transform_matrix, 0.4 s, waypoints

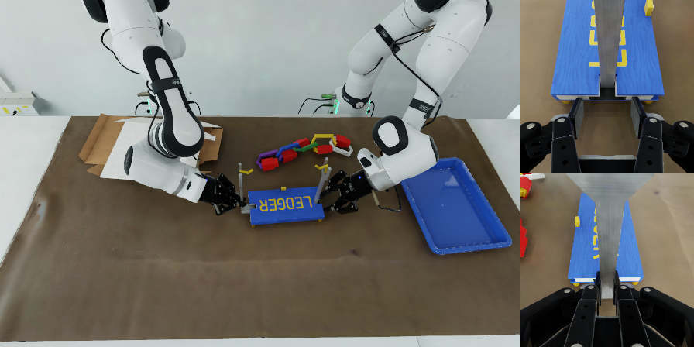R 575 -74 72, -3 78 -63, 100 5 2, 15. L 554 189 31, 5 -71 -70, -100 -8 0, 52. Camera 1041 -46 876, -58 3 -82, 2 100 2
right matrix: -0.049 0.998 -0.029 0.575 0.626 0.053 0.778 -0.074 0.778 0.020 -0.627 0.072; gripper: 0.015
left matrix: 0.058 -0.997 0.054 0.554 -0.700 -0.079 -0.709 0.189 0.711 0.004 -0.703 0.031; gripper: 0.052

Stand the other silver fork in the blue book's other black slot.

right matrix: -0.050 0.998 -0.034 0.572 0.606 0.058 0.794 -0.047 0.794 0.019 -0.607 0.071; gripper: 0.000
left matrix: 0.052 -0.997 0.060 0.554 -0.706 -0.079 -0.703 0.189 0.706 -0.006 -0.708 0.031
